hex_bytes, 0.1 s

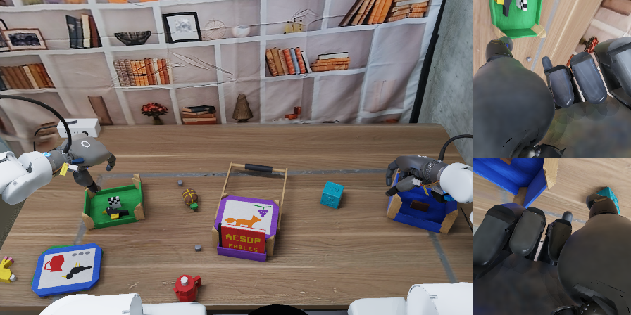R 412 814 742, -19 98 6, -31 -1 -95, 28, tips -60 -145 231, -58 -181 230, -28 -136 138, -7 -141 132, 7 -152 120. L -361 736 716, -22 93 28, 25 -23 94, 51, tips -70 137 222, -70 199 222, -32 148 126, -15 158 120, 5 162 111. Camera 963, -1 68 73, 100 1 0

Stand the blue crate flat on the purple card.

8B278C7F57FD838812B0280080080080080080080080080080080080080080080080080080080080080072B800800800800800800800800800800800800800800800
